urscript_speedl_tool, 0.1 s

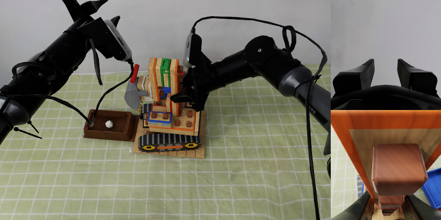R 2 488 364, -76 64 11, 14 -1 99, 31. L -146 333 483, 39 9 91, -42 -87 27, 38. Camera 711, -4 84 54, 100 5 0

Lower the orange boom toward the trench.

speedl(in_tool([0.000, 0.000, 0.000, 0.00, 0.00, 0.00]), a=5) # right
rq_move(186) # right
speedl(in_tool([0.020, 0.004, -0.008, -0.02, 0.31, -0.61]), a=5) # left
rq_move(157) # left
